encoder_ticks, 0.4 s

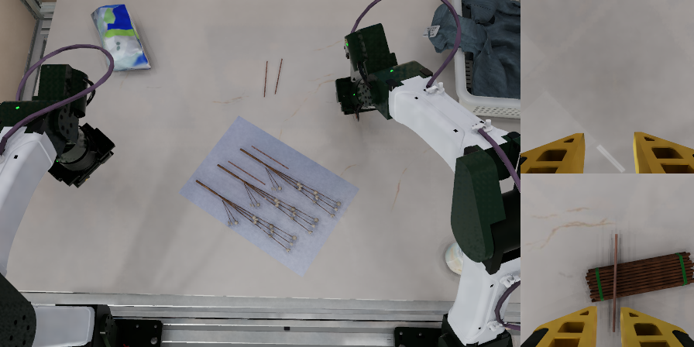R joints 21 118 87 -31 6 10, 471 -150 61, 47 6 -88, 15 -99 2, 13. L joints 1 86 67 -62 -10 -48, 290 338 122, 15 17 -97, 76 -65 0, 28. Camera 0 -4 856, 35 5 -93, 3 -100 -4
2286,3387,3036,1693,2121,2157,13,2059,3027,2809,1347,1939,1503,28

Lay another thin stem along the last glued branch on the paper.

2271,3408,3076,1679,2108,2156,13,2079,3001,2773,1368,1925,1523,28
